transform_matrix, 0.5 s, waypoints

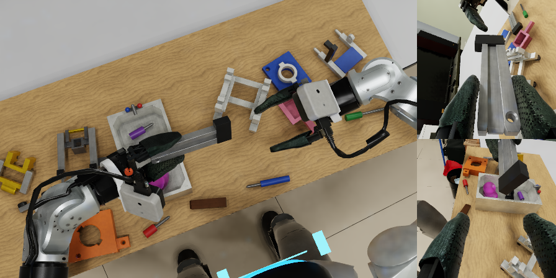R 253 -91 199, 6 92 -40, 99 -1 11, 53. L 279 53 204, 21 -95 -22, -45 11 -89, 29. Camera 85 78 951, 24 -10 -97, -38 -92 0
right matrix: -0.095 0.994 0.056 0.253 0.403 -0.013 0.915 -0.091 0.910 0.109 -0.399 0.199; gripper: 0.053
left matrix: -0.869 -0.451 0.206 0.279 -0.283 0.111 -0.953 0.053 0.406 -0.886 -0.224 0.204; gripper: 0.029

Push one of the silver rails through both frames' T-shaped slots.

right matrix: -0.093 0.994 0.051 0.247 0.236 -0.028 0.971 -0.088 0.967 0.103 -0.232 0.200; gripper: 0.052
left matrix: -0.968 -0.123 0.221 0.259 -0.241 0.183 -0.953 0.037 0.077 -0.975 -0.207 0.205; gripper: 0.000
